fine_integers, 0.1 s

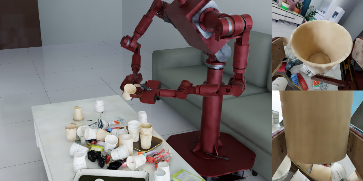R 389 -32 267, 58 81 -10, 76 -50 41, 56. L 369 30 317, 73 -68 -6, -58 -66 48, 73. Camera 964 1673 955, -33 -88 -34, -94 35 0
38895,-3157,26658,-16238,-13275,-18405,5552,36860,2976,31690,18231,-2260,14128,7347

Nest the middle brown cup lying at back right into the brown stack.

38906,-3159,26666,-16263,-13257,-18391,5427,38534,1327,32232,18131,-2283,14259,7400
